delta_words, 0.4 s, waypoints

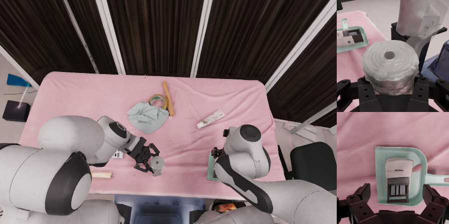R 282 954 250, 0 100 0, 98 0 -21, 76. L -35 950 213, 74 50 -45, -52 1 -85, 46. Camera 1077, 2 89 46, 100 -2 0

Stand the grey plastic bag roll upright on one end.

R right 0 tipaway 0 close 1 L left 7 down 23 near 7 tipnear 1 close 40
